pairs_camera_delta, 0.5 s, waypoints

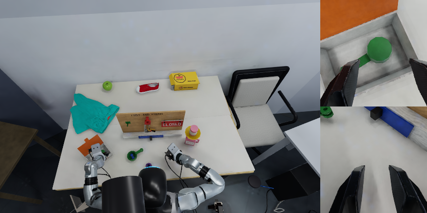R 48 283 1143, -60 -14 79, 67 -63 40, 29. L -368 299 1132, -20 -3 98, 94 -30 19, 60. Camera 1177, -1 -55 -84

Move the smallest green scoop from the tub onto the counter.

R: position x=+0 y=+0 z=+0 grip=+1 | L: position x=-13 y=+7 z=+50 rotation rx=-5.2 ry=+1.2 rz=-2.2 grip=+1
